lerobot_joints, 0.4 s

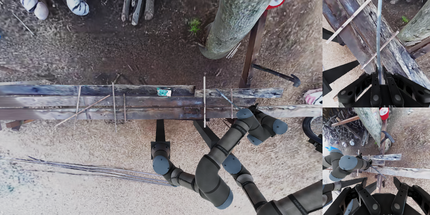R joints -138 -85 -87 -103 119 -53, 288 -575 400, 32 38 -87, 12 -93 -36, 88. L joints -141 -126 -76 -70 97 -107, 362 -359 84, 7 11 -99, 82 -57 0, 18. Camera 618 251 1147, -21 -1 -98, -1 -100 1
{"right_j1.pos": -137.9, "right_j2.pos": -85.2, "right_j3.pos": -86.5, "right_j4.pos": -102.9, "right_j5.pos": 119.2, "right_j6.pos": -53.1, "right_grip.pos": 100, "left_j1.pos": -141.1, "left_j2.pos": -126.2, "left_j3.pos": -76.5, "left_j4.pos": -69.6, "left_j5.pos": 96.6, "left_j6.pos": -106.8, "left_grip.pos": 21}

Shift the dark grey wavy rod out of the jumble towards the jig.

{"right_j1.pos": -137.9, "right_j2.pos": -85.2, "right_j3.pos": -86.5, "right_j4.pos": -102.9, "right_j5.pos": 119.2, "right_j6.pos": -53.1, "right_grip.pos": 100, "left_j1.pos": -141.1, "left_j2.pos": -125.7, "left_j3.pos": -76.2, "left_j4.pos": -70.0, "left_j5.pos": 96.6, "left_j6.pos": -106.9, "left_grip.pos": 0}
